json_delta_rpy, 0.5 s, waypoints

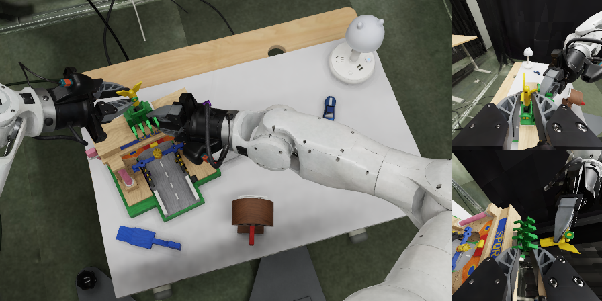R 485 -5 313, 49 82 -29, 40 8 91, 13. L 512 34 367, 17 -83 -54, -98 -20 -1, 15. Camera 83 -37 1230, 31 -8 -95, -26 -96 0

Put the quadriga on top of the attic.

{"right": {"position": {"x": 0.0, "y": -0.1, "z": 0.0}, "rotation": {"roll": 0.0, "pitch": 0.0, "yaw": 0.1}, "grip": 0.00}, "left": {"position": {"x": -0.3, "y": 2.3, "z": -4.6}, "rotation": {"roll": 0.0, "pitch": -0.1, "yaw": 0.1}, "grip": 0.00}}
